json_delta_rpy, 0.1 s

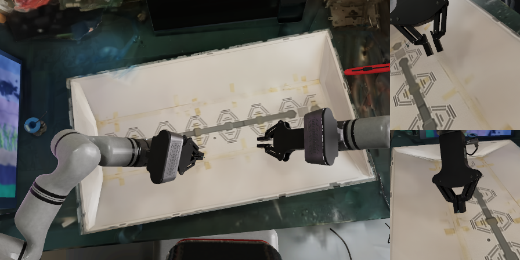R 304 -106 109, 8 69 -72, 100 -6 5, 9. L 280 46 75, 10 -62 -78, -91 26 -33, 3. Camera 152 14 867, 24 5 -97, 0 -100 -5

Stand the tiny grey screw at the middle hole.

{"right": {"position": {"x": -7.9, "y": 12.9, "z": 2.8}, "rotation": {"roll": 3.0, "pitch": -1.3, "yaw": 1.0}, "grip": 0.13}, "left": {"position": {"x": -0.4, "y": -3.1, "z": -1.1}, "rotation": {"roll": -1.9, "pitch": 2.1, "yaw": 2.2}, "grip": 0.01}}
